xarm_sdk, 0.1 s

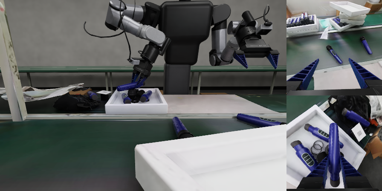R 229 -308 97, 17 -49 -86, -70 -67 25, 36. L 438 228 219, 79 -10 -60, -12 -99 1, 103. Camera 1073 -229 262, -97 -3 -26, -3 100 0
right.set_servo_cartesian([229.2, -307.8, 96.7, 164.0, -27.0, -39.0])
right.set_gripper_position(298)
left.set_servo_cartesian([438.1, 228.1, 219.3, 179.1, -53.2, -6.0])
left.set_gripper_position(850)

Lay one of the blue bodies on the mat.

right.set_servo_cartesian([229.1, -308.0, 102.9, 164.7, -27.0, -39.7])
right.set_gripper_position(0)
